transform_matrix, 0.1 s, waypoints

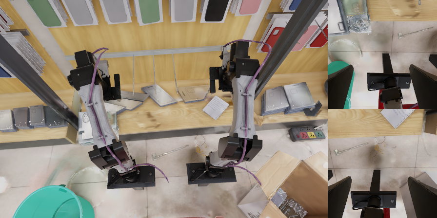R 277 -230 574, 44 1 -90, -2 -100 -2, 87. L 258 251 584, 41 -2 -91, 5 -100 4, 87. Camera -180 24 1282, 48 0 -88, -5 -100 -2
right matrix: 0.899 -0.024 0.436 0.277 -0.031 -0.999 0.009 -0.230 0.436 -0.021 -0.900 0.574; gripper: 0.087
left matrix: 0.912 0.048 0.407 0.258 0.060 -0.998 -0.018 0.251 0.405 0.041 -0.913 0.584; gripper: 0.087

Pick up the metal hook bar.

right matrix: 0.895 -0.014 0.445 0.268 -0.040 -0.998 0.050 -0.210 0.444 -0.063 -0.894 0.559
left matrix: 0.905 0.026 0.424 0.250 0.080 -0.991 -0.111 0.252 0.417 0.134 -0.899 0.576; gripper: 0.079
